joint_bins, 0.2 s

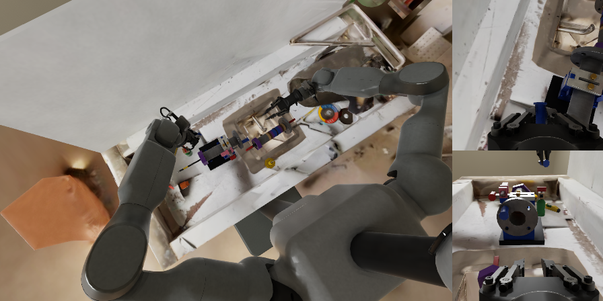R joints 18 34 -100 70 73 36 -56, 460 -168 127, 4 90 -42, 100 -4 0, 27. L joints 122 52 -65 -90 -72 23 36, 522 171 226, 11 -35 -93, -96 -28 -1, 15. Camera 264 182 1069, 16 -9 -98, -52 -85 0

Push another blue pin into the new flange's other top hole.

128 128 128 128 128 128 128 78 133 146 117 122 122 134 120 0
